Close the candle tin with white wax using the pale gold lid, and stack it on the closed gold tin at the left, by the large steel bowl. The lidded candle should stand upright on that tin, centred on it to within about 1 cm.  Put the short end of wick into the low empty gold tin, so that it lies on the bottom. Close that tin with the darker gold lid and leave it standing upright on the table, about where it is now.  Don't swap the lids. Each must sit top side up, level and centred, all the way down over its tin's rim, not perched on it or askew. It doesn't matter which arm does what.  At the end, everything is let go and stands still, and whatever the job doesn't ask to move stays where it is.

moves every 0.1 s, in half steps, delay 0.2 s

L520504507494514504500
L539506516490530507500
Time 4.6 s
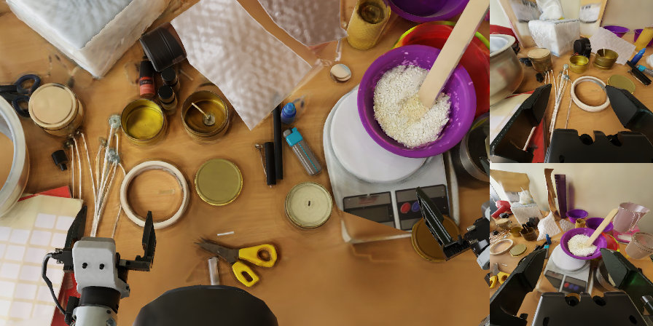C578 R561699290461530587591502540082e554707221 L456725284510532594599500490082e451707196

L569514526479554515500
L589522529471568517500
L601528529463578520500
L603536523459580522500
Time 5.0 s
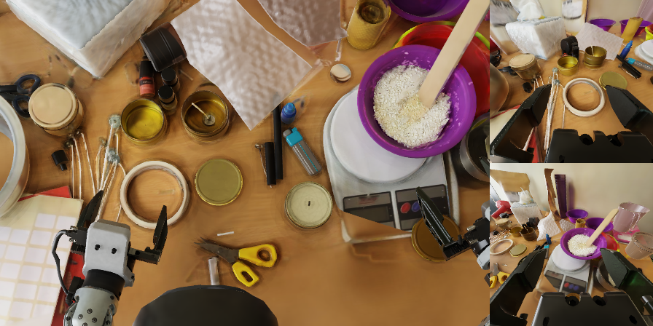C578 R561699290461530587591502540082e554707221 L468725290536541584590507458082e444710210

L595542519459576522500
L587544515459570522500
L570538510465556516500
L554532507471546515500
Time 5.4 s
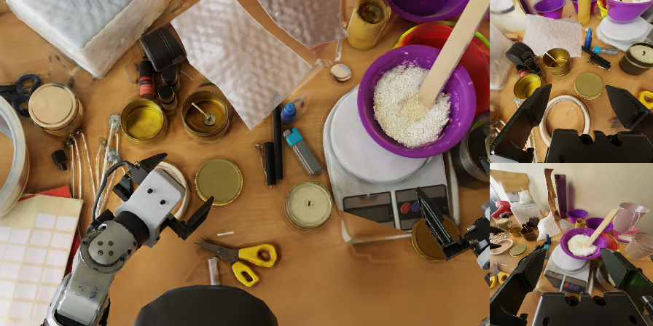C578 R561699290461530587591502540082e554707221 L486728296561560552561506421082e437710235

L526524501482524509500
L508512502492510504500
L500502502
L498496506
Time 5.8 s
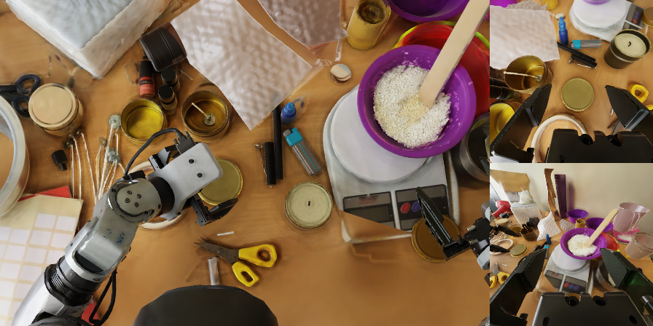C578 R561699290461530587591502540082e554707221 L491732296564568535548500412082e438707246

L498494508
L498494508
L498494508
L498494508
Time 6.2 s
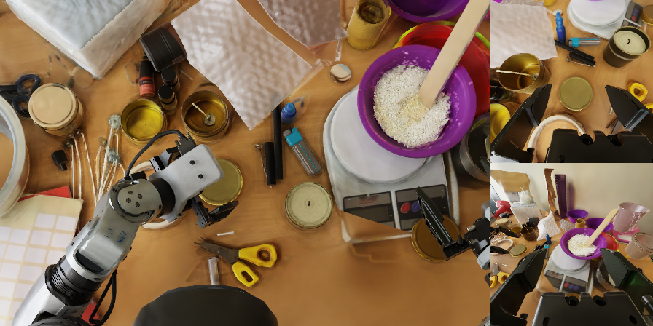C578 R561699290461530587591502540082e554707221 L491732296564568535547500412082e438707246

L498494506
L498496502
L498498502
L500500500
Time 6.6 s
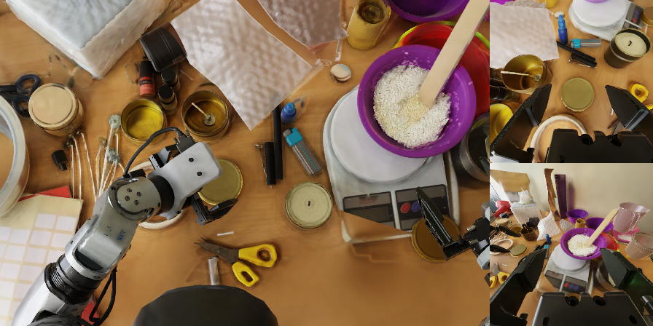C578 R561699290461530587591502540082e554707221 L491732297565568535548500412082e438707246

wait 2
L502520500
L506540498
L506554498
L502554500
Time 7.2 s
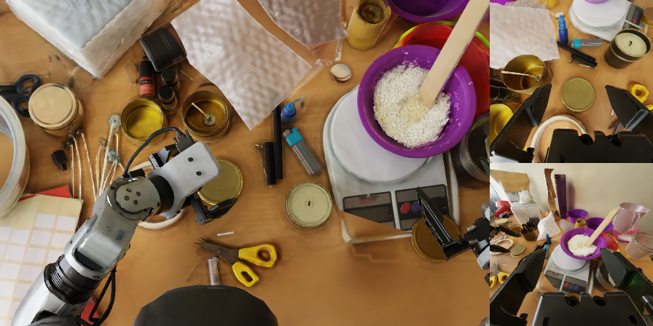C578 R561699290461530587591502540082e554707221 L491734296565567535548499412082e438707245

L500540502
L500532500
L500520498
L500514498
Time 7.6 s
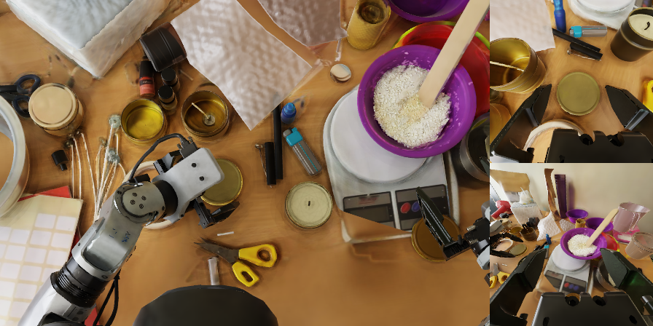C578 R561699290461530587591502540082e554707221 L492741297565567535548499412082e438709243

L500508498500500502460
L500506498498500502460
L502506496498500502460
L502506496500500502460
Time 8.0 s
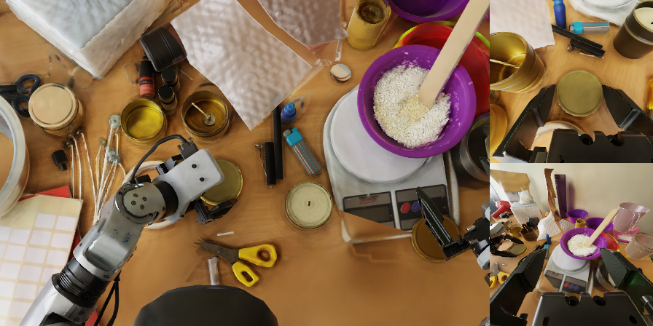C578 R561699290461530587591502540082e554707221 L492742297565567535548499412070e439709243

L500506498500500502460
L502482496500502500490
L504460492
L533434474505518486490
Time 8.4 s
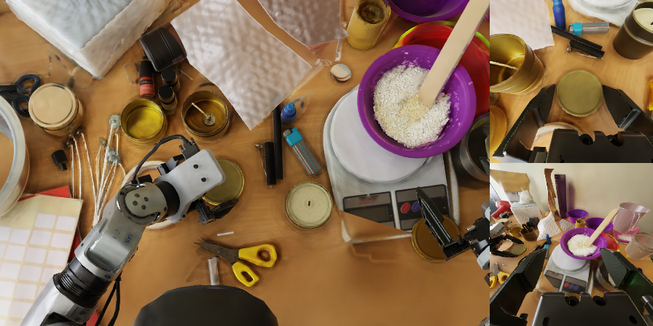C578 R561699290461530587591502540082e554707221 L492742296565568535548500412070e439709243

L560418459509530472490
L579426444512534471490
L585434438509530472490
L575452444507526478490
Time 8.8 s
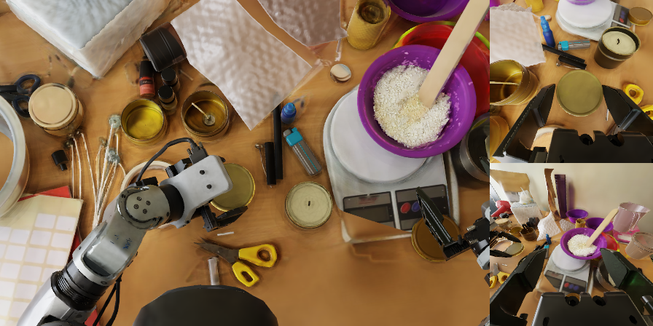C578 R561699290461530587591502540082e554707221 L499732291574560529536500407070e439709244

L561464453505522482490
L536480472503512488490
L519486485502506492490
L506492492
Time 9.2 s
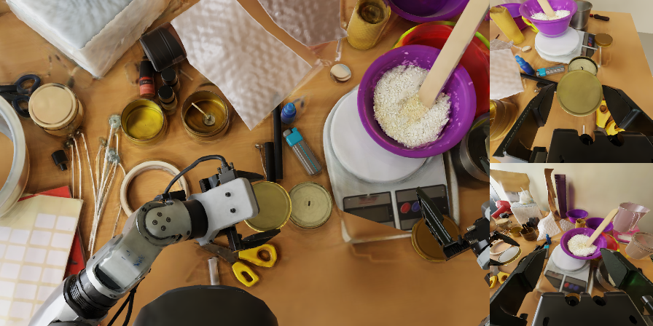C578 R561699290461530587591502540082e554707221 L510725283583552521524500403070e441710243

L506494494
L504494496
L504496496
L504496496
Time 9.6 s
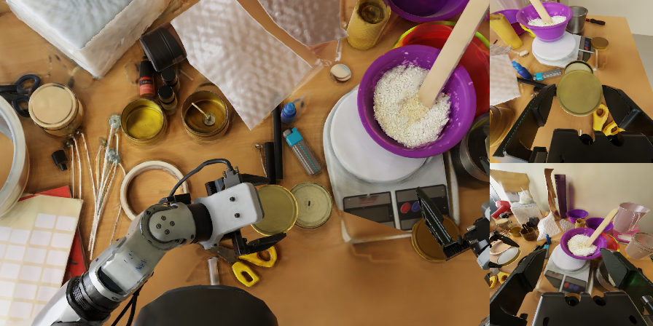C578 R561699290461530587591502540082e554707221 L510725283584551521524500403070e442711243

L502496498
hold
hold
hold
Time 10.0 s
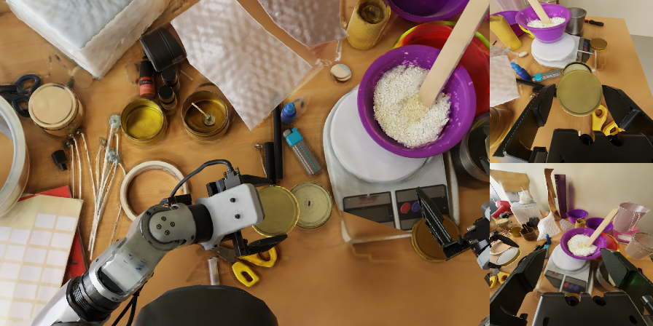C578 R561699290461530587591502540082e554707221 L511725282584550520524500403070e443711244

hold
L526498507
L551498515
L557510517
L543528514
L525532511
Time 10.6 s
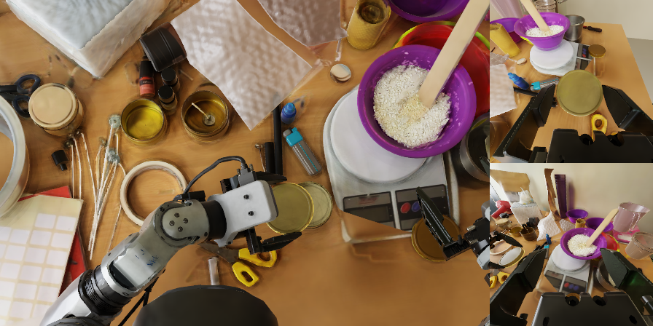C578 R561699290461530587591502540082e554707221 L519724284585548519523499403070e447711246

L518530509
L512522509
L514516507
L510514505499500510490
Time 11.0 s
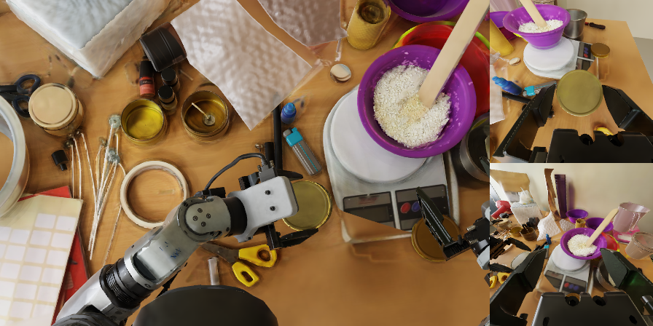C578 R561699290461530587591502540082e554707221 L522728285585550520523499403070e451711247

L506514506499500516490
L502516504497500522490
L500520502495500524490
L498520502495500528490
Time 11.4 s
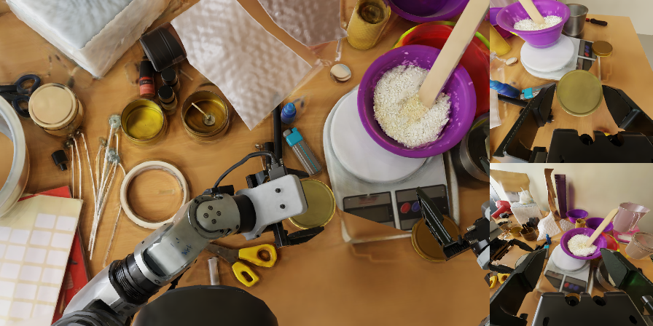C578 R561699290461530587591502540082e554707221 L524729286581556518523499403070e454710250

L496520502494498532490
L496516502495498524490
L494512502497498514490
L494508504500498506490
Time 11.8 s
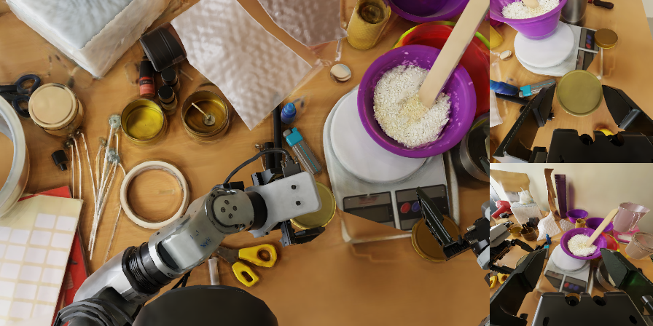C578 R561699290461530587591502540082e554707221 L524731286573566517523499403070e456709253

L496504504
L496504504
L498502504
L498502504
L498502502
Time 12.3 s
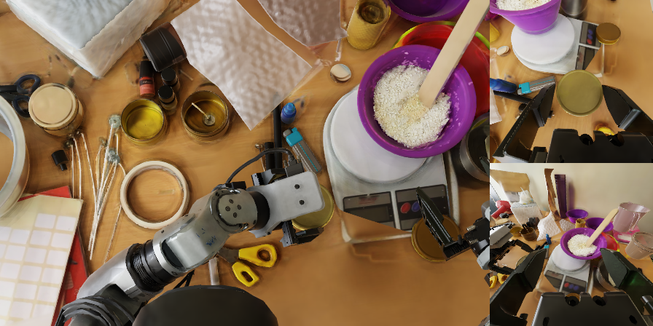C578 R561699290461530587591502540082e554707221 L523732286572567517523499403070e457708254

hold
hold
L498502502500500502514
L498502500500500502511
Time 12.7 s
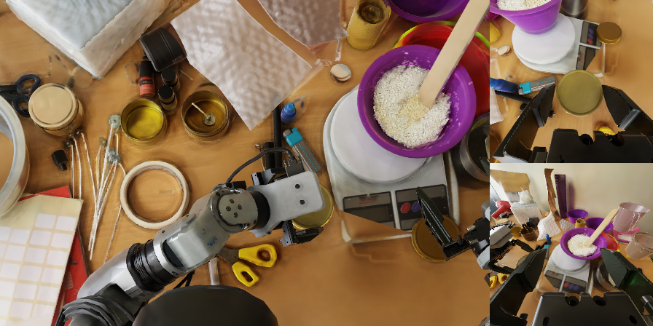C578 R561699290461530587591502540082e554707221 L523732286572568517523500403070e457708254

L498502500500500500509
L502496500
L502496500
L502496500
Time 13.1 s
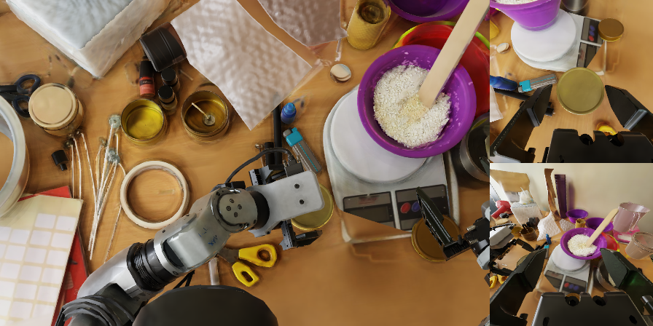C578 R561699290461530587591502540082e554707221 L523733286571569517524500403080e457708255

L502472498
L500448498
L490444491500474498500
L483458483498452496500
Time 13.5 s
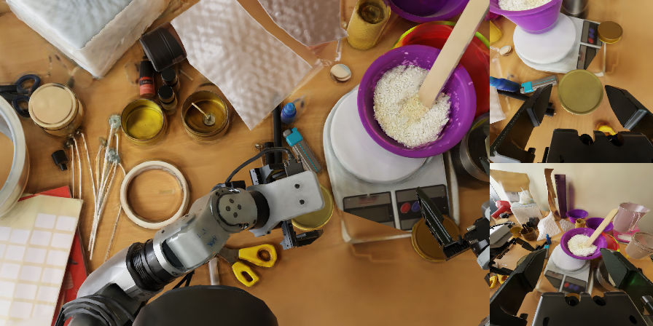C578 R561699290461530587591502540082e554707221 L523729287571568519524502403080e459708254

L473482479498448496500
L465498486500456502500
L473506473498468500500e487514475
L482506465496474498500
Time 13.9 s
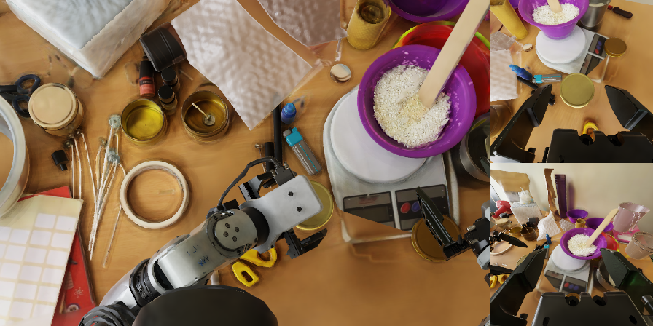C578 R561699290461530587591502540082e554707221 L519724285564566539550503414080e463711249

L478510465498470496500
L476510467502468496500
L483508475502480498500
L499498488504494498500
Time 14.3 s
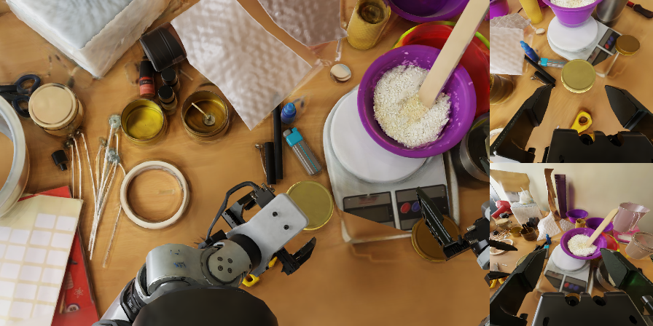C578 R561699290461530587591502540082e554707221 L514727280555567550567501426080e462714243

L504496496
L504500494
L504500494
L504502494
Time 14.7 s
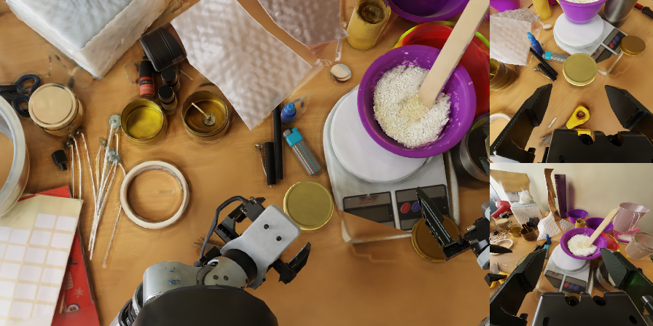C578 R561699290461530587591502540082e554707221 L513726279554565553569501428080e461716238

L504502494
L504502494
L502500498
hold
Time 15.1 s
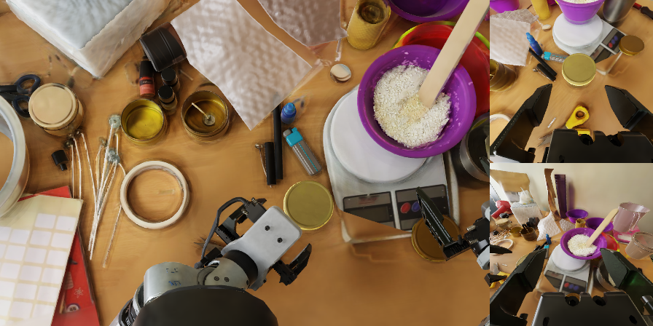C578 R561699290461530587591502540082e554707221 L514726278555565553569502427080e461716238

hold
hold
hold
L509520511
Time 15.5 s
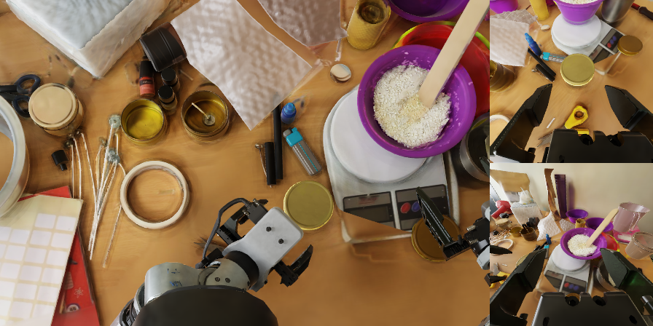C578 R561699290461530587591502540082e554707221 L514727278555565552568501427080e460716239

L519538521
L532552534
L540556538
L536552538
L530548536
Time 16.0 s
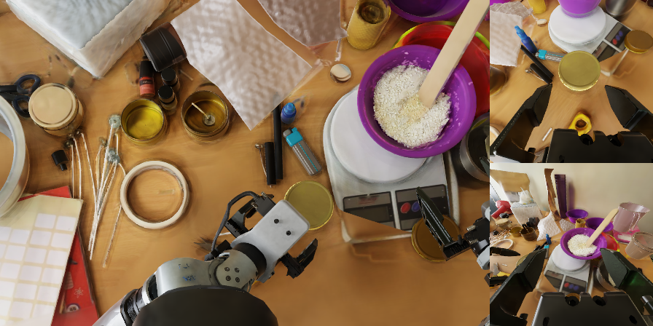C578 R561699290461530587591502540082e554707221 L519736282555566551568501427080e458715242

L523532527
L517520521
L507508514
L505502510
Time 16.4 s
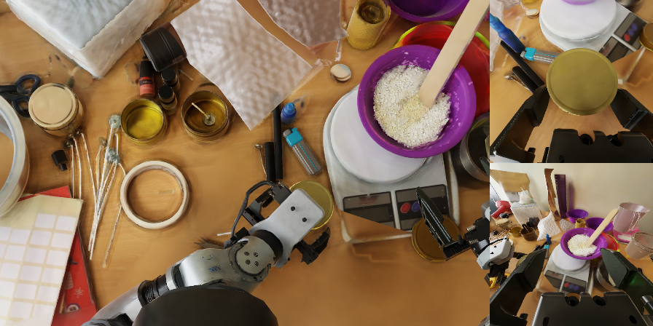C578 R561699290461530587591502540082e554707221 L522742286554566551568501427080e459714244

L504496508502500498460
L500496508502500500460
L498496506502500500460
L498496506502498500460
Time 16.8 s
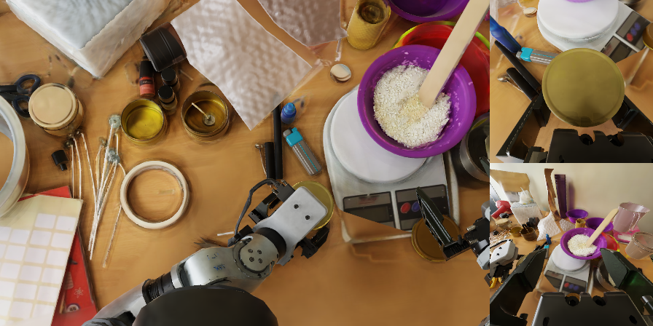C578 R561699290461530587591502540082e554707221 L523743286555566551568500427065e459714244

L498496506502498500460
L498496506502498500460
L492470508
L488444507
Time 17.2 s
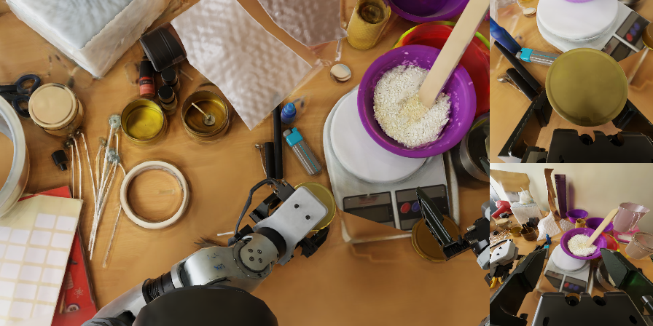C578 R561699290461530587591502540082e554707221 L523742287554566552568502427065e460714245

L467414514500496496490
L449400517498494496490
L426402532498488496490
L420408540498486496490
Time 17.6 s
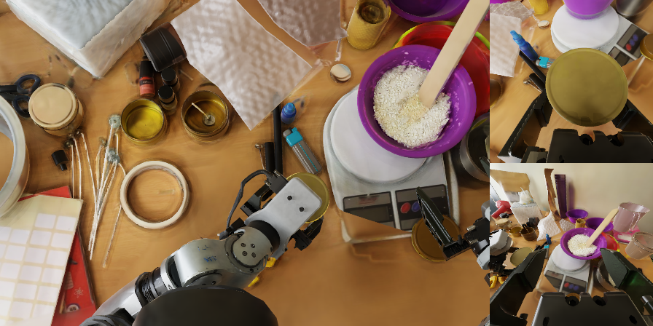C578 R561699290461530587591502540082e554707221 L516729291551566555572503430065e460712248

L409438559498480498490e468474544
L408462569498476496490
L410488579496466496490
L415496588498458492490
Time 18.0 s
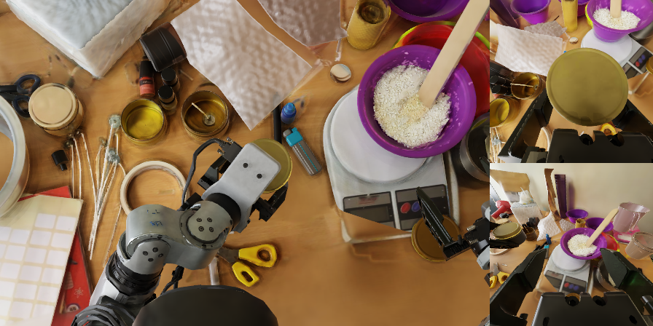C578 R561699290461530587591502540082e554707221 L499719302542566562581504441065e457709253

L407502587498440494490e467486510
L391506586500424496490e482492505
L388504564500414496490
L385504550502410496490
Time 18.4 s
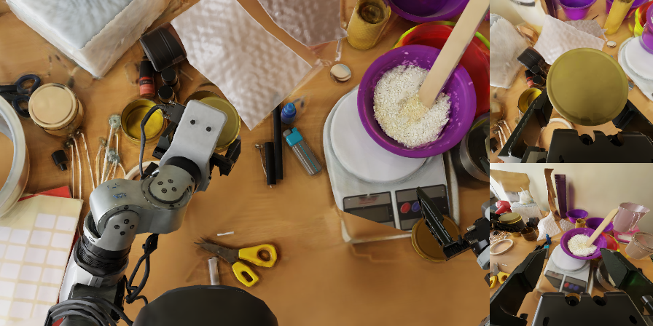C578 R561699290461530587591502540082e554707221 L484720314522566572595503468065e452707255

L376506534502406498490
L371506523502406500490
L371506509502406498490
L370508501502406500490
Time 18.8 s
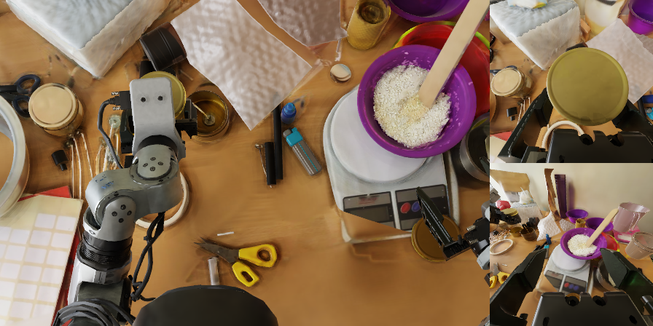C578 R561699290461530587591502540082e554707221 L463721321479565573596502526065e455708254

L374508493502410500490
L378506488500416500490
L404500489502432500490e521488517
L426500490502446500490e525486517
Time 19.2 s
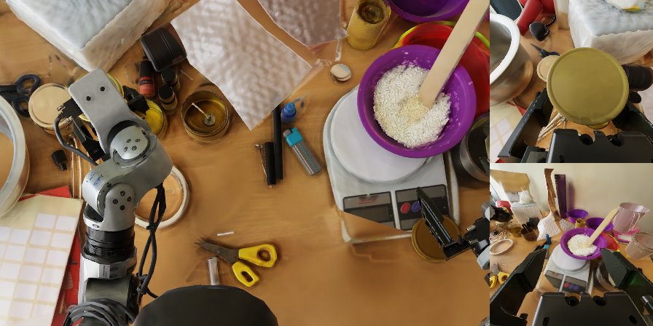C578 R561699290461530587591502540082e554707221 L444723320448565555574502567065e457708254

L460498494502468502490
L476492499502484504490
L494492504
L500490508
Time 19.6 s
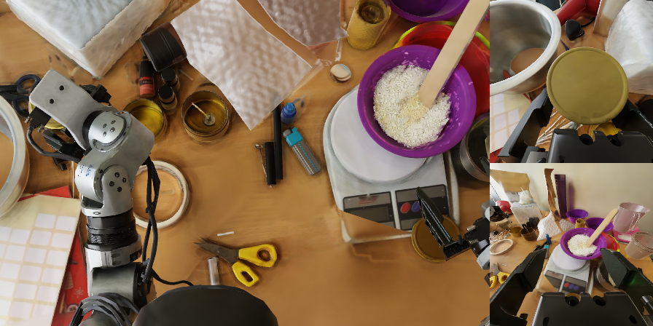C578 R561699290461530587591502540082e554707221 L434724318437566541556502583065e460707256

L502490508
L502488508
L502492506
L502494504
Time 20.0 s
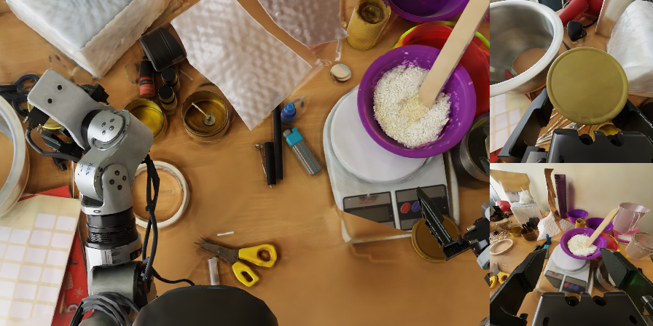C578 R561699290461530587591502540082e554707221 L434724318437566541555502583065e460706257

L502496502
hold
hold
hold
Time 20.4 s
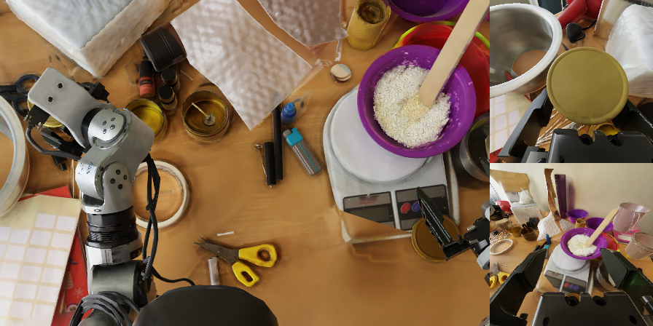C578 R561699290461530587591502540082e554707221 L435723319436565541556502583065e460706258

L488504507502488500490
L475508515500478500490
L465516518500468500490
L461524514498464500490
L474530507498474500490
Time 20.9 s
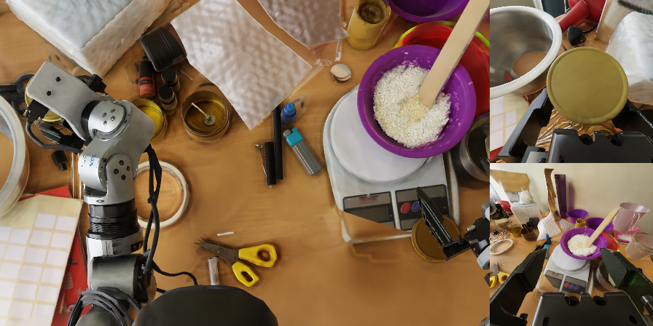C578 R561699290461530587591502540082e554707221 L432723321433564536548501588065e460703260

L484532501498486500490
L492528498
L496520498e512500501
L498510500e512500501
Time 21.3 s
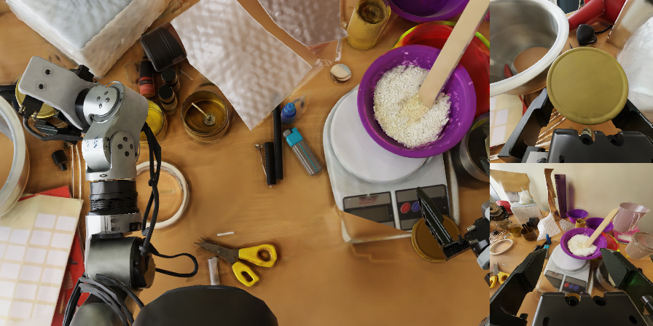C578 R561699290461530587591502540082e554707221 L429728322429565528538501593065e461700263

L498506498
L496500500
hold
hold
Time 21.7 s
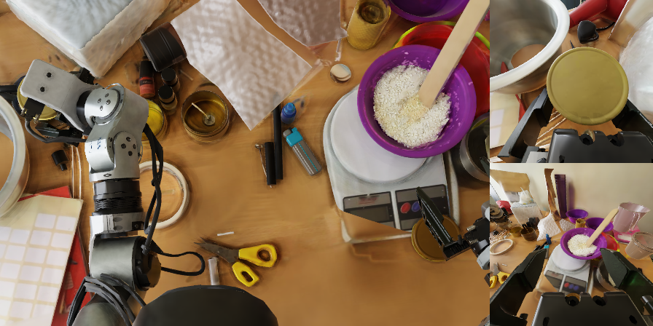C578 R561699290461530587591502540082e554707221 L429729322429565528537501593065e462700263

hold
L500500500500500500516
L500500500500500500516
L500500500500500500514
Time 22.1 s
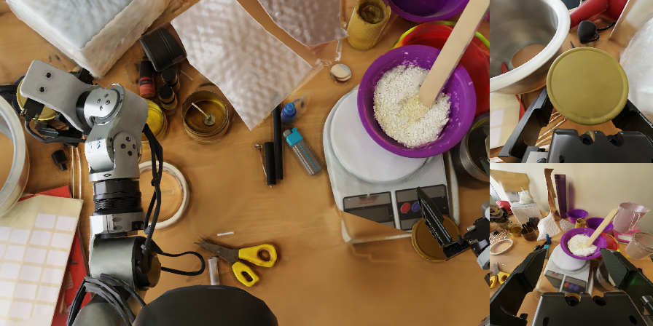C578 R561699290461530587591502540082e554707221 L428729322429565528537501593072e462700263

hold
hold
hold
hold
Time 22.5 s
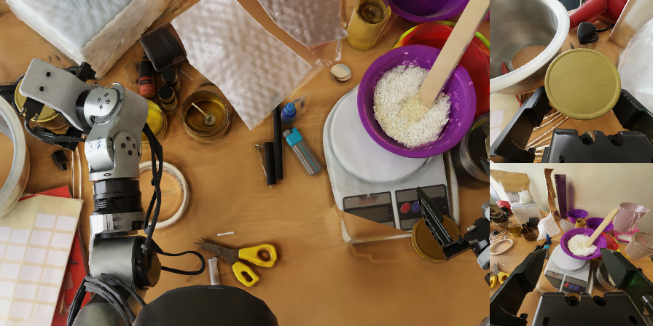C578 R561699290461530587591502540082e554707221 L429729322429565528538501593080e462701262

L517498491498508500500
L533492484498516500500
L543486480500530500500
L545480482502538500500
L553480479500558500500
L563478477496574500500
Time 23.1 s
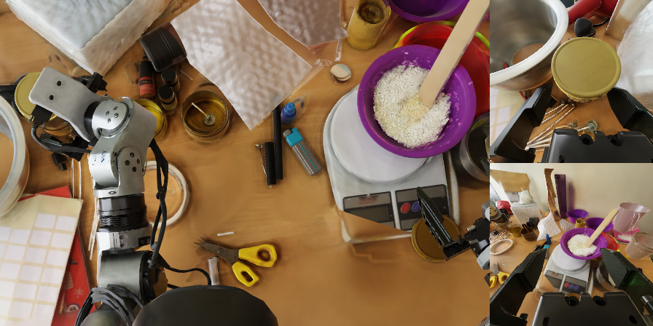C578 R561699290461530587591502540082e554707221 L433728319432565536549503587080e463705257

L569484482490586503500e490526463
L569488486484590507500e483512481
L567500483477588511460
L565506481475588511460
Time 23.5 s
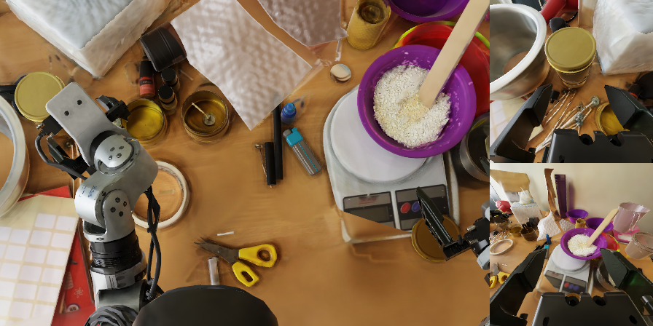C578 R561699290461530587591502540082e554707221 L443725315453566559582508557080e460710251

L567510479475588511460
L567510477475590513470
L571508476475590513482
L578512470473590511494
